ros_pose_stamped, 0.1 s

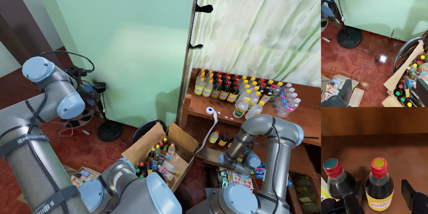R 476 -671 180, 79 -22 -57, -27 -96 0, 57. L 376 395 746, 48 0 -88, 2 -100 1, 88. Camera -109 41 1237, 68 -1 -74, 1 -100 3
right_pose: {position: {x: 0.4762, y: -0.6709, z: 0.1799}, orientation: {x: 0.879, y: -0.123, z: 0.457, w: 0.064}}
right_gripper: {position: 0.0575}
left_pose: {position: {x: 0.3757, y: 0.3949, z: 0.7457}, orientation: {x: 0.969, y: 0.010, z: 0.246, w: 0.002}}
left_gripper: {position: 0.0876}

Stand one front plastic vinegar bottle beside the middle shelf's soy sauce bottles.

right_pose: {position: {x: 0.4341, y: -0.6506, z: 0.2294}, orientation: {x: 0.878, y: -0.127, z: 0.457, w: 0.066}}
right_gripper: {position: 0.0576}
